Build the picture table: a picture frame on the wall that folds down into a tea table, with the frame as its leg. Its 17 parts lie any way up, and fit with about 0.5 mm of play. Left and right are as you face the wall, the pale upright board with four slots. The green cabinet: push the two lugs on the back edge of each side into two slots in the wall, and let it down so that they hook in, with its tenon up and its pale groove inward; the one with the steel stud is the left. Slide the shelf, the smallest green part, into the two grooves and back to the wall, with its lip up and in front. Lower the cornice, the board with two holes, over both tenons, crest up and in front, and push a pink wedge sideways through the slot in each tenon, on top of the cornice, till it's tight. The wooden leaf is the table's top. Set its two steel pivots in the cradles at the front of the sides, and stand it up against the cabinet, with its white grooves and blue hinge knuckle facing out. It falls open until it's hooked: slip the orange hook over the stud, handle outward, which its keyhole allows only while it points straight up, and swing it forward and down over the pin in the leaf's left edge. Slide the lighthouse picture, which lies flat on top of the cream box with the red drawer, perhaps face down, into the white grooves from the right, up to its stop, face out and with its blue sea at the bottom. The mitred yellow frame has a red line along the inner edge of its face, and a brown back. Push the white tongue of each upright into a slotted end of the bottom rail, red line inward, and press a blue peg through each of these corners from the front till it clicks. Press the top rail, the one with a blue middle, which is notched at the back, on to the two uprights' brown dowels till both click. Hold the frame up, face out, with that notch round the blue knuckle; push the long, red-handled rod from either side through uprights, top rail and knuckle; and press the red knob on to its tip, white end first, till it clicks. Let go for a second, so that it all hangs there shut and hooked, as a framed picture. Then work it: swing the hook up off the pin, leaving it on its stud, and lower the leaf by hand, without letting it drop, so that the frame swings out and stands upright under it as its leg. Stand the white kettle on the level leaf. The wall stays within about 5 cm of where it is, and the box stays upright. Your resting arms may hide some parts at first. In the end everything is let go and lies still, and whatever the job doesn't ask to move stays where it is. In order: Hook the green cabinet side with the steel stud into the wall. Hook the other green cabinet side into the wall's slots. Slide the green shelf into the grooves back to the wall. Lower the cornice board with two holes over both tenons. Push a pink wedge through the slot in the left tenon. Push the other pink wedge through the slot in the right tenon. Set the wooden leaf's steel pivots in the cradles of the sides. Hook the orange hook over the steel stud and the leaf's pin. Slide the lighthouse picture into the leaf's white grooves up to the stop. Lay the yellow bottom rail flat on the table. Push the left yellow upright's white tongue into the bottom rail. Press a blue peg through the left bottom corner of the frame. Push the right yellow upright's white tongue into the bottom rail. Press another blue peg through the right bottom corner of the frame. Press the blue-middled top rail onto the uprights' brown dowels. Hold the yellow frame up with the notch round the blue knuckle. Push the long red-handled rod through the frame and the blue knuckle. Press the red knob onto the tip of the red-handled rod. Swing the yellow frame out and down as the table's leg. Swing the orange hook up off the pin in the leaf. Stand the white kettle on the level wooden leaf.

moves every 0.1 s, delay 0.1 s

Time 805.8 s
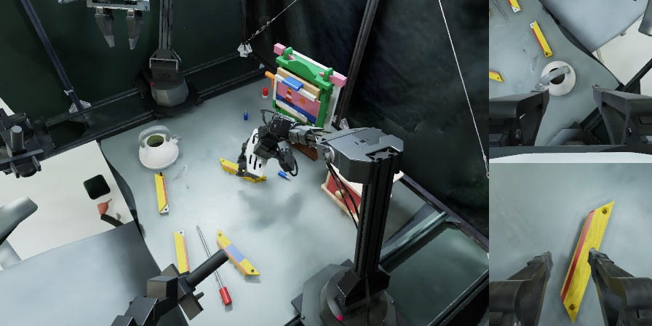C549 R491685405458589515512489599035 L418608444491588453598499481048

R482500500504487497500
R482500500504488497500
R482501500504488497500
R478501498505483496505
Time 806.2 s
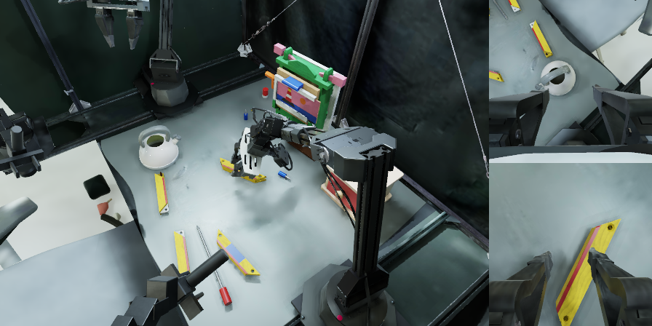C549 R487685404459590513499485599035 L418608444491588453598499481048

R474500498506480495505
R472500497506478494500
R471501497507477494500
R471501496507477494500
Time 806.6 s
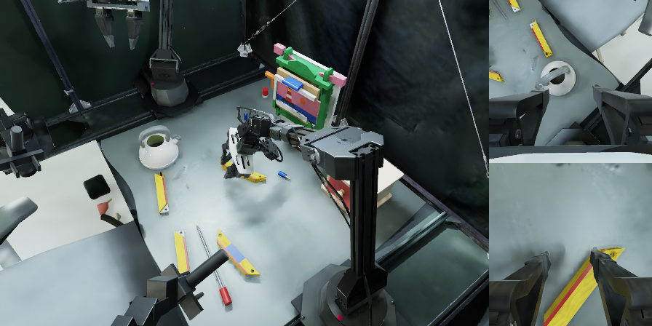C549 R479685403463592509474480595040 L418608444491588453598499481048

R472501496507478494500
R472500496508478494500
R472499496508478494500
R472499495508478494505
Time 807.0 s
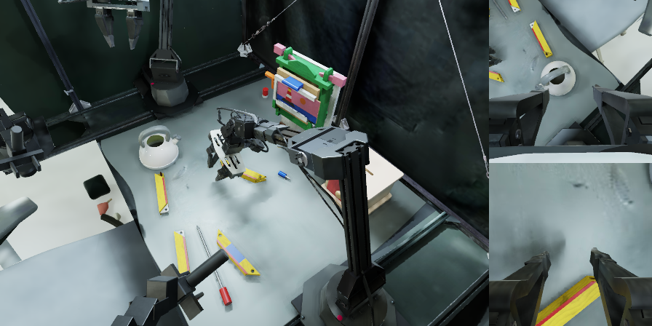C549 R472686401468594507449476583040 L418608444491588453598499481048

R472500494507477494505
R473499495508477494500
R473500495508478494500
R472498495508478494500
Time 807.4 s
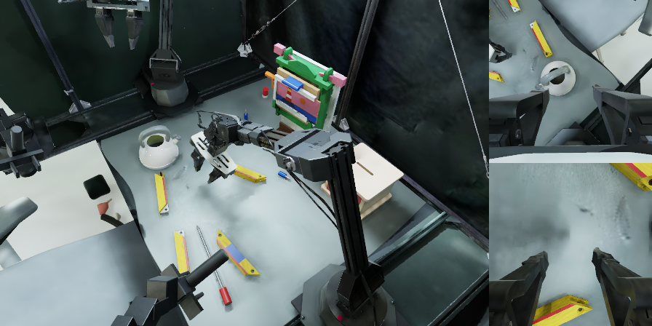C549 R464687398473596507428475565044 L418608444491588453598499481048

R472498494508478494500
R473498493508478494500
R472497493508478494500
R472498492508478493500
